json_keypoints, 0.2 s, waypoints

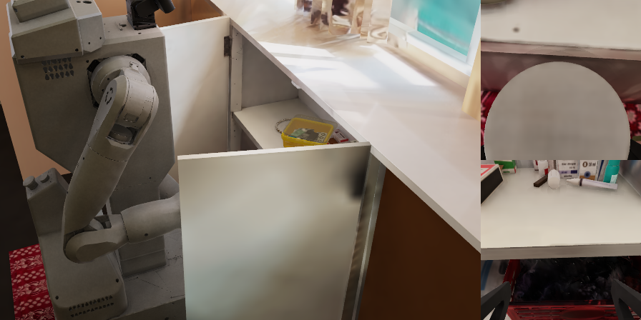R 444 -252 535, 93 -2 -37, -3 -100 -2, 88. L 439 121 83, 73 5 -68, 7 -100 0, 66. Camera -210 -1429 1613, 32 76 -56, 92 -39 0
{"right": {"points": [332.6, -250.0, 578.8, 445.7, -197.9, 536.1, 442.8, -306.0, 533.7]}, "left": {"points": [350.9, 114.4, 164.3, 441.7, 78.1, 82.6, 435.6, 164.0, 83.0]}}

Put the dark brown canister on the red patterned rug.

{"left": {"points": [351.9, 114.7, 165.0, 442.9, 66.4, 82.5, 435.2, 176.2, 83.2]}}
